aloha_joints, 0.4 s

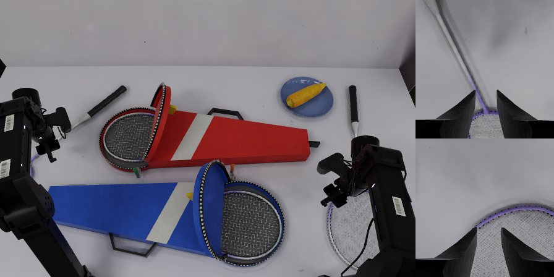R joints -14 87 72 -73 -1 -44, 259 -366 80, 4 1 -100, 50 -87 1, 29. L joints 22 120 109 -65 -7 84, 420 496 79, 19 20 -96, -85 -45 -26, 30. Camera -41 -2 880, 52 1 -85, 1 -100 0
[0.384, 2.095, 1.905, -1.137, -0.120, 1.469, 0.34, -0.246, 1.510, 1.260, -1.274, -0.012, -0.762, 0.33]

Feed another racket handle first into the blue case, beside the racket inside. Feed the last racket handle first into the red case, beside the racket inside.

[0.495, 2.156, 1.997, -1.205, -0.095, 1.389, 0.34, -0.398, 1.646, 1.392, -1.257, -0.018, -0.568, 0.35]
